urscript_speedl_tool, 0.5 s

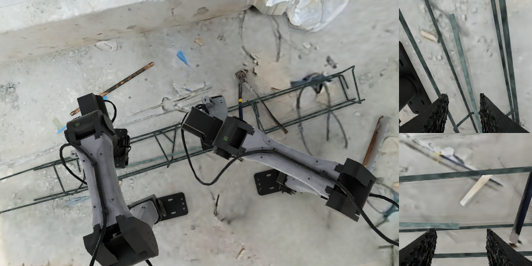R 44 903 81, -7 98 16, 98 3 21, 50. L -215 895 12, 3 97 -22, 1 22 97, 33. Camera 1004, 0 100 9, 100 0 0

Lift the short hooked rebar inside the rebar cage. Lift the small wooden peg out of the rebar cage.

speedl(in_tool([0.000, 0.001, 0.000, -0.01, 0.01, 0.00]), a=5) # right
rq_move(119) # right
speedl(in_tool([0.001, -0.009, 0.023, 0.01, -0.02, -0.27]), a=5) # left
rq_move(169) # left
